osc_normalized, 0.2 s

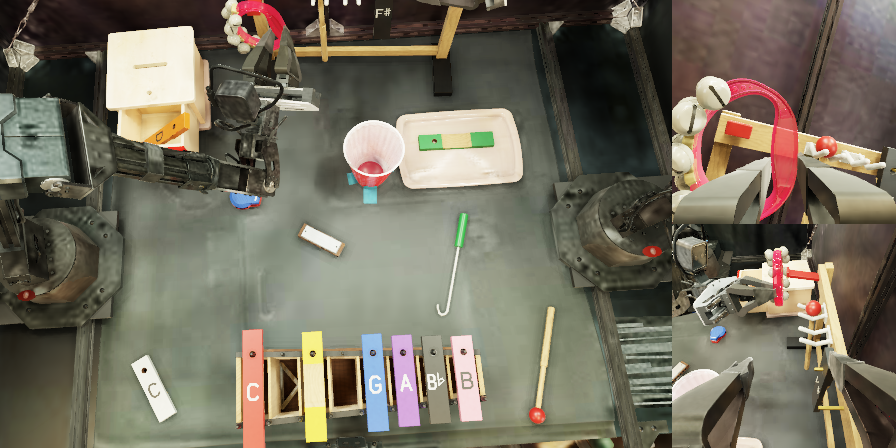R 302 -134 300, 0 94 -35, 100 0 1, 60. L 284 70 219, 93 -20 31, -28 -92 26, 18. Camera -201 6 854, 28 0 -96, -6 -100 -1

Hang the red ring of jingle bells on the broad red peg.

[0.000, 0.000, 0.000, 0.000, 0.000, 0.000, -1.00, 0.090, -0.005, 0.003, 0.000, 0.000, 0.000, 1.00]
